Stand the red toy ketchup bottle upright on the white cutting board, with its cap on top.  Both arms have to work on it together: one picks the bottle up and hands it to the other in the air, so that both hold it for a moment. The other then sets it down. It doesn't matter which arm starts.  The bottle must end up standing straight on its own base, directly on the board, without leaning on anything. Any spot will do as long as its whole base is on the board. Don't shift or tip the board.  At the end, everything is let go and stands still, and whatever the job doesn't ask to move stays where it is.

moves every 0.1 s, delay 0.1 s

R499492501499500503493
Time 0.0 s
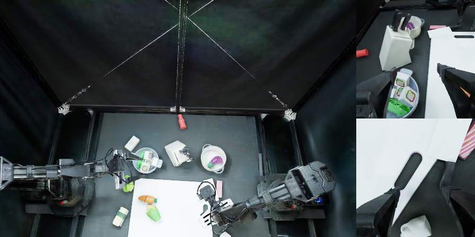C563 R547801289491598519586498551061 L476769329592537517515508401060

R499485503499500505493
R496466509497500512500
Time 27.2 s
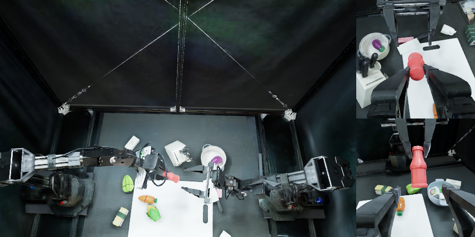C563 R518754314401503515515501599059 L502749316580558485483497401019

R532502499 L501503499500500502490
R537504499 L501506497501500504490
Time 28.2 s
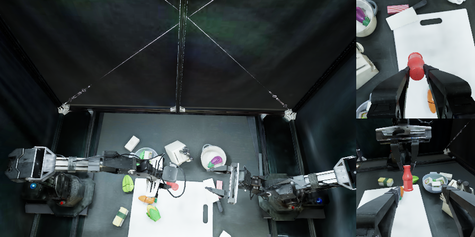C563 R537752313401502515515501599059 L505770310553584490486497401019

R502507500 L503540489505502520490
R502508500 L502540491505502521490
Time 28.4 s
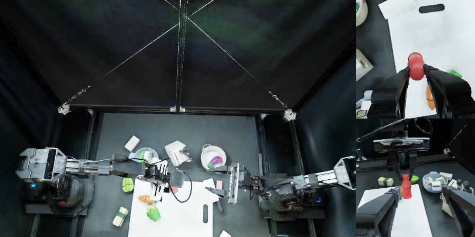C563 R537752313401502515515501599059 L505776309545589491486497401019

R502507500 L501537491505502520490
R502508500 L501524493504502513490
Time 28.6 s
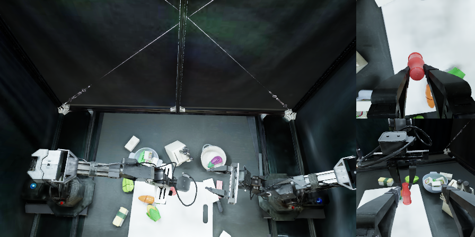C563 R537752313401502515515501599059 L505783308533594493486498401019

R502507500 L501519495502502507490
R502508500 L501518495501502503490
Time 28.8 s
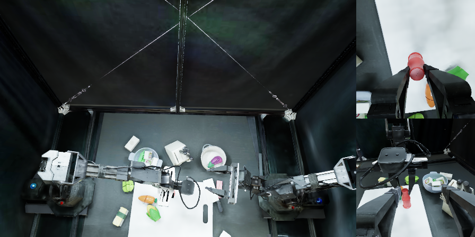C563 R537752313401502515515501599059 L505789307524597495486498401019

R502507500 L500518495
R502508500 L501515496501501501490
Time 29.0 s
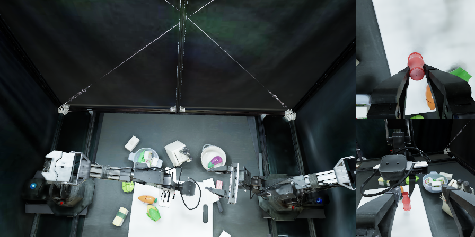C563 R537752313401502515515501599059 L506792307524597495486498401019

R502507500 L498511496
R502508500 L497510495
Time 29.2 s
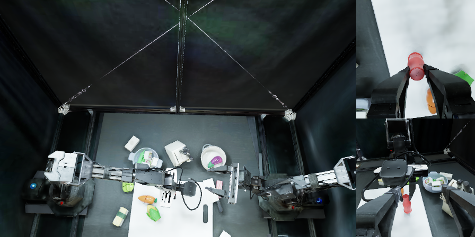C563 R537752313401502515515501599059 L506793307523597495486499401019

R502507500 L496510495
R502508500 L495511495
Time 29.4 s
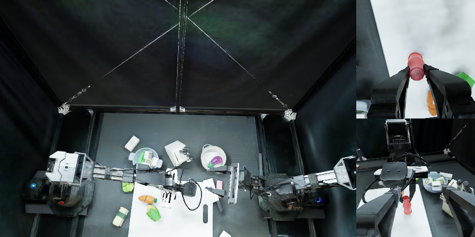C563 R537752313401502515515501599059 L507795307523597496486499401019

R502507500 L495510496
R502508500 L496509496
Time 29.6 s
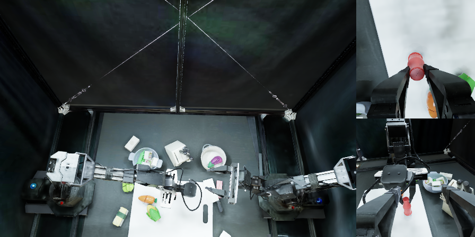C563 R537752313401502515515501599059 L507796307523597496486499401019

R502507500 L495507496
R502508500 L495508496
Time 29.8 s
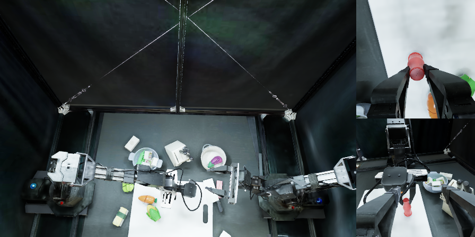C563 R537752313401502515515501599059 L507797307523597496486499401019

R502507500 L495507496
R502508500 L495507496
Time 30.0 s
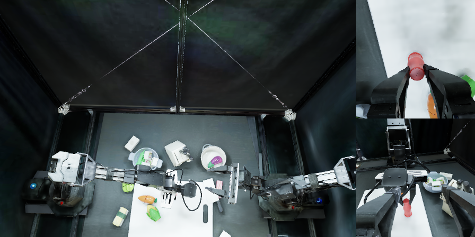C563 R537752313401502515515501599059 L507798307523597496486499401019

R502507500 L495505496
R502508500 L495505496
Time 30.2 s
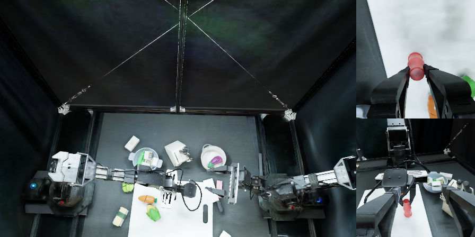C563 R537752313401502515515501599059 L507798307524597496486499401019

R502507500 L495505496
R501507500 L494505496
R502507500 L494505496
R502508500 L494505496
R502507500 L494505496
R502508500 L494505496
R502507500 L495504496
R502508500 L495504496
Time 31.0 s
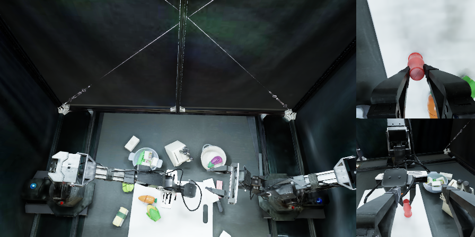C563 R537752313401502515515501599059 L507798307524597496486499401019

R502507500 L495504496
R502508500 L495504496
R502507500 L495504496
R502508500 L495504496500502502527
R502507500 L494505496500502502527
R501507500 L495504496500501502521
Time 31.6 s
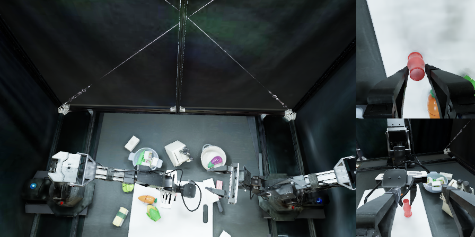C563 R537752313401502515515501599059 L506799307522597496486499401041

R502507500 L498500498
R502508500
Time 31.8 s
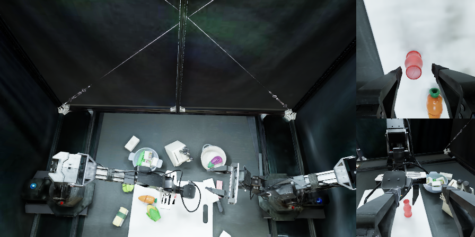C563 R537752313401502515515501599059 L506799307522597496486499401044

R502507500 L500498499
R502508500 L500498499
R502507500 L498495499500501500516
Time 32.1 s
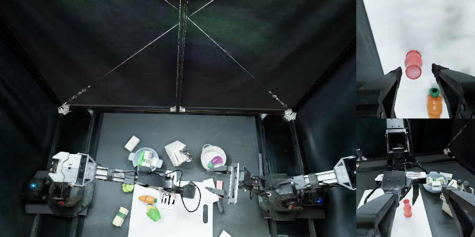C563 R537752313401502515515501599059 L506799307522598496486499401044

R502508500 L498490499500501500516
R502507500 L493475501500501499508
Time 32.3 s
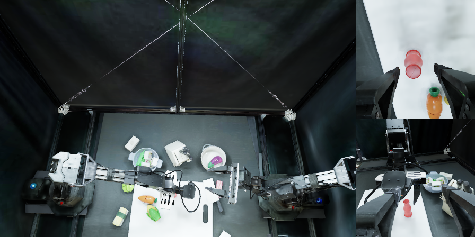C563 R537752313401502515515501599059 L505799307521598496486499401055

R502508500 L489461501
R502507500 L485452502500501497500
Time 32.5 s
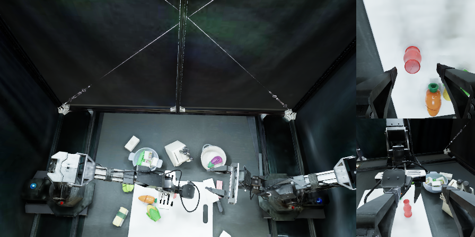C563 R537752313401502515515501599059 L503797307520598495485498401059

R501507500 L481453504
R502507500 L483464504
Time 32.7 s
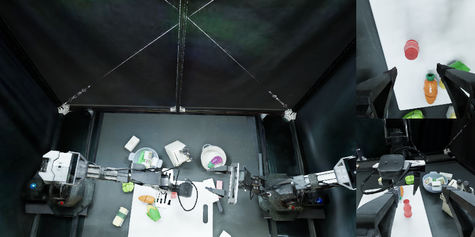C563 R537752313401502515515501599059 L501789307521598495485498401059

R502508500 L486475504
R502507500 L492485504
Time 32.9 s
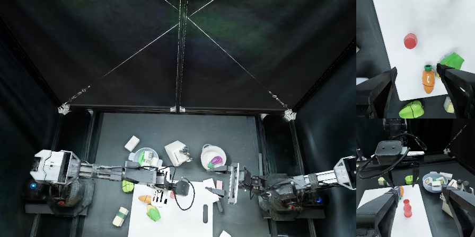C563 R537752313401502515515501599059 L497783307521598495485499401059

R502508500 L496491504
R502507500 L498493504
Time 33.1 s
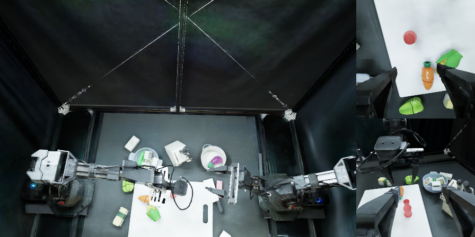C563 R537752313401502515515501599059 L497782307521598495484499401059

R502508500 L500493504
R502507500 L500494504
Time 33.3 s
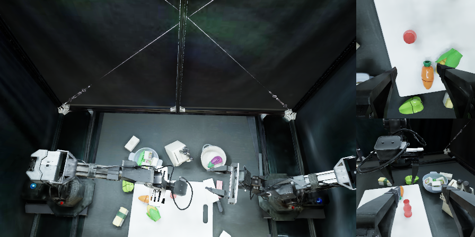C563 R537752313401502515515501599059 L496782307521598495484499401059

R501507500 L500494504
R502507500 L500494504
R502508500 L500494504
R502507500 L501493504
R502508500 L501493503
R502507500 L501495503
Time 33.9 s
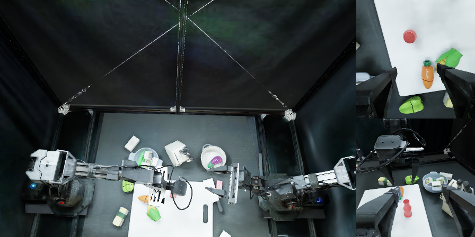C563 R537752313401502515515501599059 L496782307521598495484499401059

R502508500 L501496503
R502507500 L501496503
R502508500 L501496502
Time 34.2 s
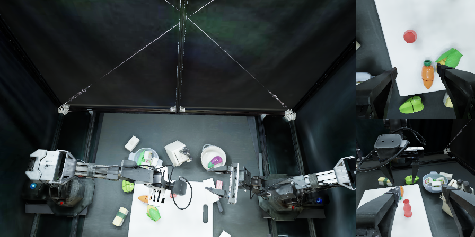C563 R537752313401502515515501599059 L496782307521598495484499401059

R502507500 L501497502
R501507500
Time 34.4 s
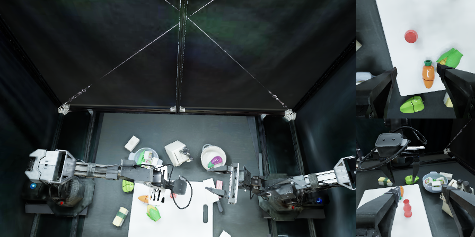C563 R537752313401502515515501599059 L496781307522597495484499401059

R502507500 L500498501
R502508500
R502507500
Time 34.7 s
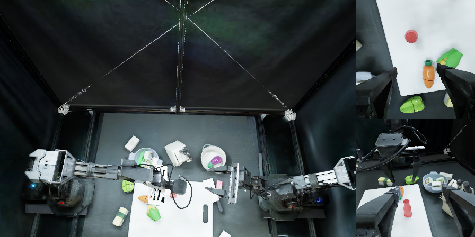C563 R537752313401502515515501599059 L496781308522597495484499401059

R502508500
R502507500
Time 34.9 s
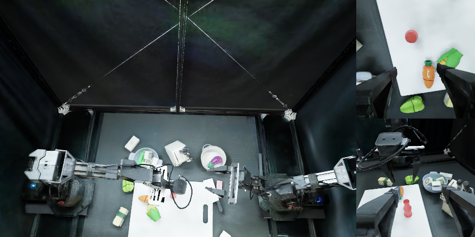C563 R537752313401502515515501599059 L496781308522597495484499401059

R502508500
R502507500
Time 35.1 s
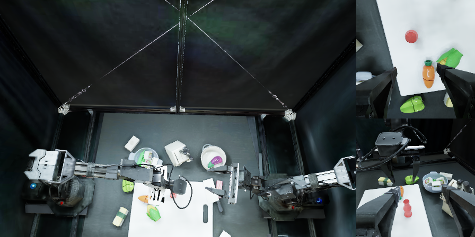C563 R537752313401502515515501599059 L496781308522597495484499401059

R502508500
R502507500
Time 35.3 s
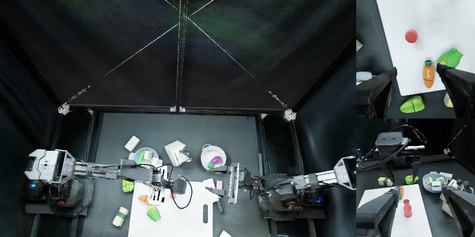C563 R537752313401502515515501599059 L496781308522597495484499401059

R501507500
R502507500
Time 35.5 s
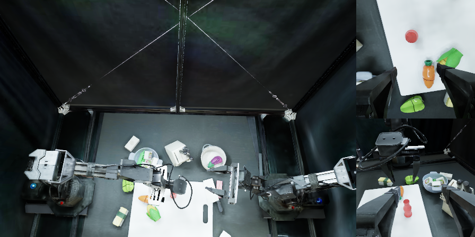C563 R537752313401502515515501599059 L496781308522597495484499401059

R502508500
R502507500
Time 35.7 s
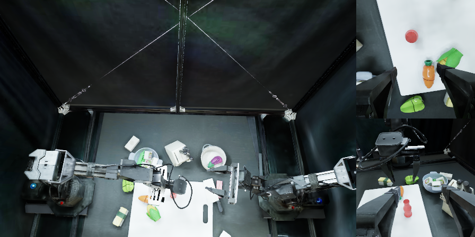C563 R537752313401502515515501599059 L496781308522597495484499401059

R501507500
R502507500
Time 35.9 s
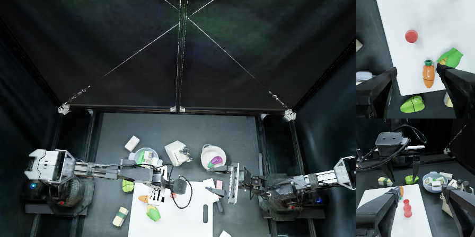C563 R537752313401502515515501599059 L496781308522597495484499401059

done
